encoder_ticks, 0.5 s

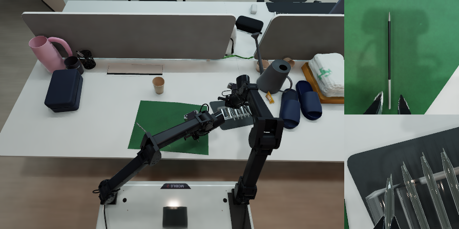R joints -2 115 96 -53 -10 7, 459 -295 72, 27 17 -95, -12 -97 -20, 8. L joints -61 147 145 -82 -18 -87, 301 -117 58, 28 6 -96, 46 -89 8, 17. Camera -102 11 958, 49 0 -87, 0 -100 0
2025,3356,3140,1448,1931,2130,8,1359,3718,3700,1118,1841,1055,17

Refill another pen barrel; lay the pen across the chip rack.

2033,3283,2956,1668,1957,1966,0,1359,3721,3703,1114,1833,1053,18
